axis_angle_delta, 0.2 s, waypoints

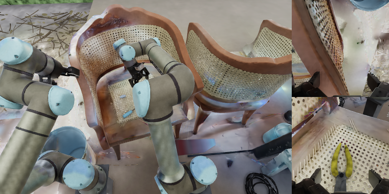R 529 -24 137, -37 -44 -82, -76 65 0, 87. L 378 324 424, 48 -1 -88, 1 100 -1, 88. Camera -138 -31 992, 56 0 -83, -2 -100 -2

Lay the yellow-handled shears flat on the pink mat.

right position: -1.1 -1.6 -2.6; rotation: -0.35 -0.85 0.39 0.1
